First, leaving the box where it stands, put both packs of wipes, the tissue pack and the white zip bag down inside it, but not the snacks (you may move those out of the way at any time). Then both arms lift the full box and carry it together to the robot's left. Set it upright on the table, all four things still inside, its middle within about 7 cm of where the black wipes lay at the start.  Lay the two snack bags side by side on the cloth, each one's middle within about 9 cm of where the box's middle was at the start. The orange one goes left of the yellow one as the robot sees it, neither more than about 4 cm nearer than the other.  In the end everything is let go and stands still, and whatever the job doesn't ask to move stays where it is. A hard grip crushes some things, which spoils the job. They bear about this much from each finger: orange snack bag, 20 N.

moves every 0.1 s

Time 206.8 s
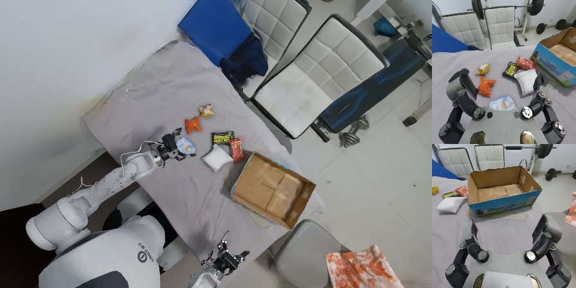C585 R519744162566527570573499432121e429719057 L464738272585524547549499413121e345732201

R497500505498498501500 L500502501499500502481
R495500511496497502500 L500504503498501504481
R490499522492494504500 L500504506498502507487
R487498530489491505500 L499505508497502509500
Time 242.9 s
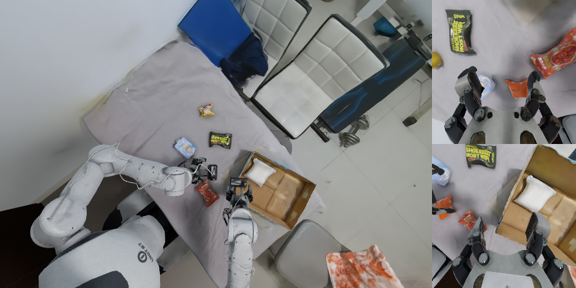C585 R516748219503584554600498498092e508710109 L473767240537592515495519402098e376718250

R464502490501486499500 L482498524500513509500
R465503491501486500500 L482498524500512509500
R465506491501486500500e502498489 L482498525500512509500e494473523
R465508491501486499500e502498489 L481499525500512509500e495470525
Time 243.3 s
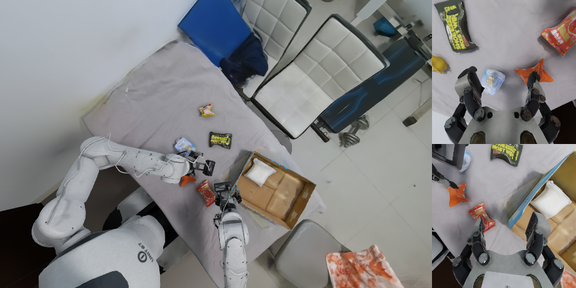C585 R504749216493583555599498515092e507711105 L467767247529595508476515404098e374712256

R466512490501485499500 L481499528501513509500
R467513492501485499500 L482499525500513509500
R469517491501486499500 L481499524499512509500
R469517492501486500500 L481499524499512509500e499474515
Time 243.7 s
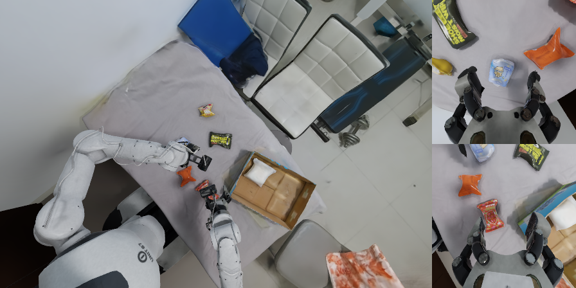C585 R489754213482582554592495538092e507712102 L459766256516599502453509412098e372703263

R481512494500492500500 L488499517500507506500e501475514
R485512495501494500500 L490498517501506505500
R484513496501492500500 L490500513500507505500
R483515494500492500500 L489500515500506505500
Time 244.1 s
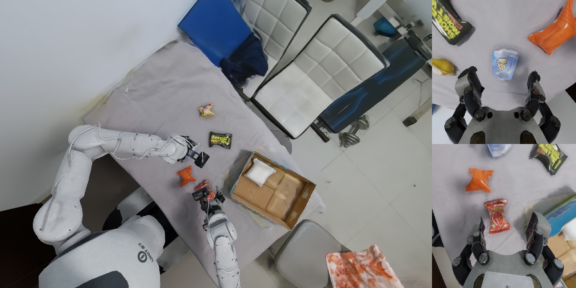C585 R483759211477582553588494548092e505713100 L456766262509600501444506418098e373696266

R489509497500495500500 L492500510500504504500e502481508
R491508497500496500500 L493500509500503503500e502478509
R492508498500496500500 L493499511501504503500
R492508498500496500500 L494499509501504503500
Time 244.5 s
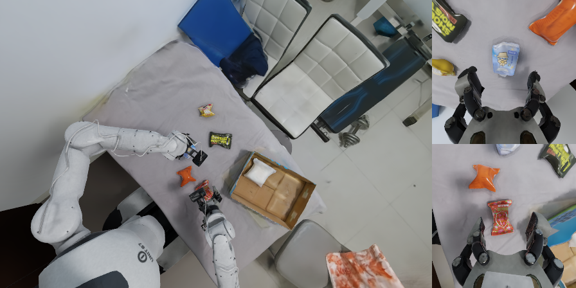C585 R480762210474582551585494553092e505714100 L453766265505600500438503421098e374691269

R493506499500497500500 L495500507500502502500
R493506499500497500500 L495500506500502502500e502485505
R493506499501497500500 L494500506500502503500e503482506
R494506498501497500500 L495499508501503503500
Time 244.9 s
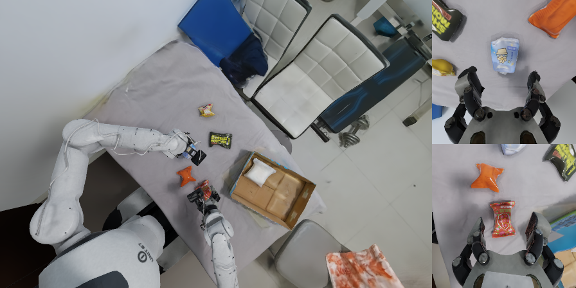C585 R477764210472581551583493556092e504714100 L452766266502600500435501424098e375687270

R495505498 L497500506
R498503499 L498500503
L499500502e500494502
L499500502e501494502
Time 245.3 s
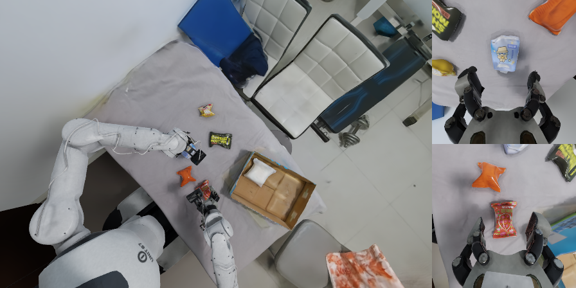C585 R477765210471581551582493557092e504715100 L451766267501600500434501425098e375685270

L499500503
L499500502
hold
hold
hold
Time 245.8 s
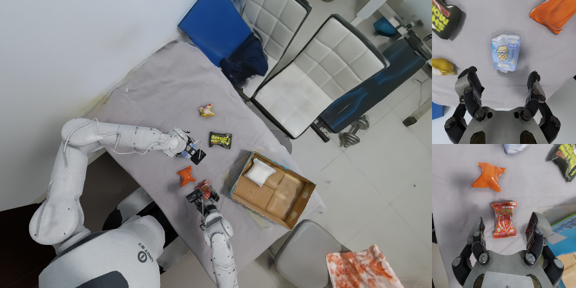C585 R477765210471581551582493557092e504715100 L451766268501600500434501425098e375685271

hold
hold
hold
R500505499500498500500 L498505501
R500510499500497500500 L497510501500499500500
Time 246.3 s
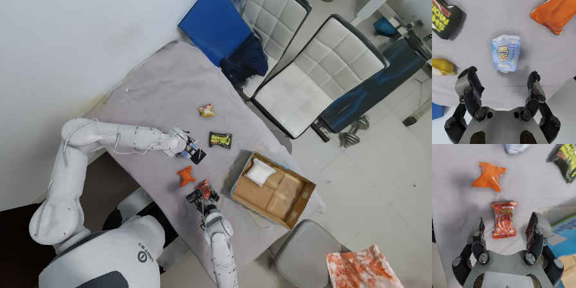C585 R477766210470581551581493558092e504715100 L451767268501600500435501424098e375685271

R501519499499496500500 L493520502500497501500
R500523499499496500500 L492527503500497501500
R501526498499497500500 L493531501e503505498
R500524499 L497529499e505505498
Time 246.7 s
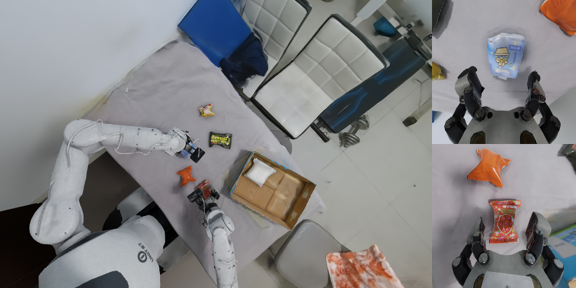C585 R477775209468581549578493562092e503716101 L449777269501600500437501422098e375687270

R500517499 L498520499
R499514499 L500516499
R500513500 L500515499
R500513499 L500514498
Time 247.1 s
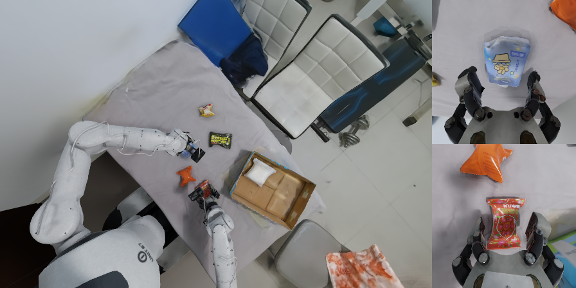C585 R477780209468581548578493562092e502718102 L449782269501600500437501422098e376689269

R500510499 L499511498
R500508499 L500509498
R499507500 L500508499
R499507500 L500508499
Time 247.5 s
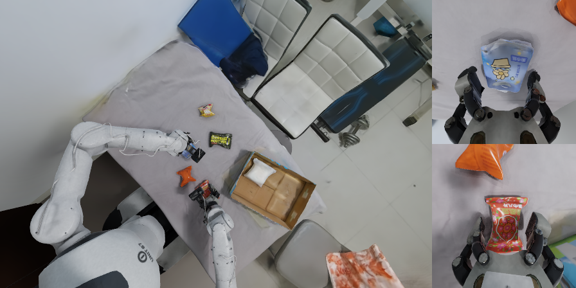C585 R477784209468581548578494562092e501719102 L449786269500600500437500422098e377691269

R500507500 L500509499
R500507499 L500508499
R500504500 L500505498
L500502499
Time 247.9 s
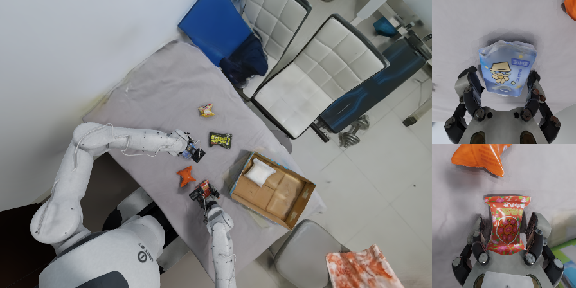C585 R477786209468581548578494562092e500719102 L448789269500600500437500422098e378692268

hold
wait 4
R501502500501499500500
R501503500
R501505499
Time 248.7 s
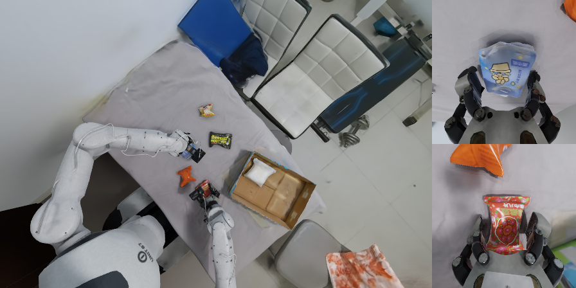C585 R477787209467581549577493563092e500719102 L448789269500600500437500422098e378692268

R500505499
R500505499
R500500500
R500500500
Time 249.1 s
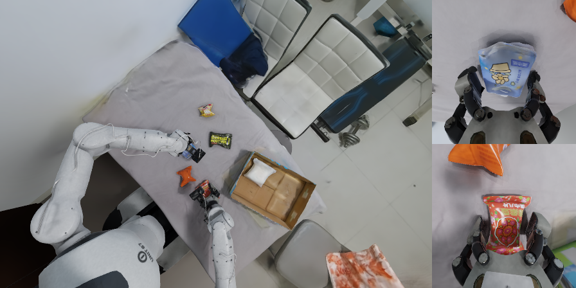C585 R477788209467581549577493563092e500720102 L448789269500600500437500422098e378692268

hold
hold
hold
hold
R500499500500500500460 L501499498500500499460
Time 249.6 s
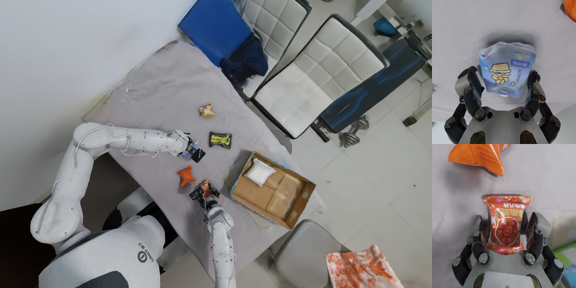C585 R477787210467581549577493563086e500720102 L449789269500600500437500422092e378692268

R499498501500501500460 L503499497500500499460
R500499500500501500460 L502499498500500499460
R500500500500500500460 L501499499500500500460
R499500500500500500460 L501499499500500500460
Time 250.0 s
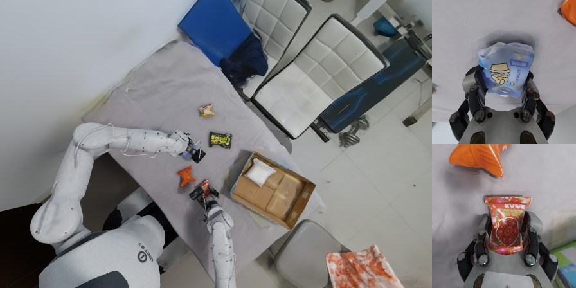C585 R477787210468581549578493563068e500720102 L449789268501600500437501423075e378692268

R499500500500500500460 L501499499500499500460
R500493500 L500494499
R500485500 L500488500
R501469501 L501477501
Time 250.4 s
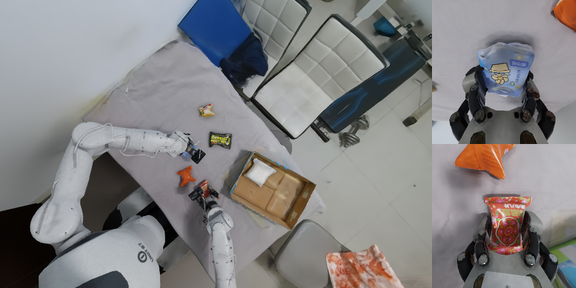C585 R476784209467581548578494563068e501719102 L449786268500600500437500422075e377691269

R501458502 L501470502
R502450503 L502463501
R502447502 L502459502
R502458503 L503467502
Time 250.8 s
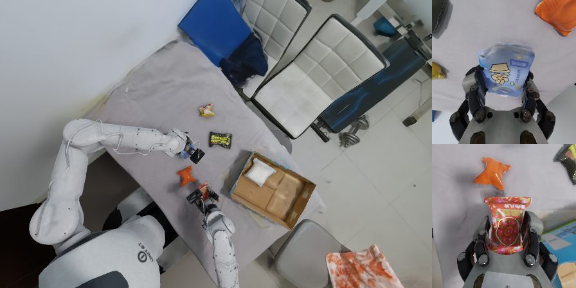C585 R476766209467581548578494563068e504714101 L449772268501600500437500422075e375686270

R501470503e503497501 L502478502
R501486501e500501501 L500490500
R500493502 L500495501
hold
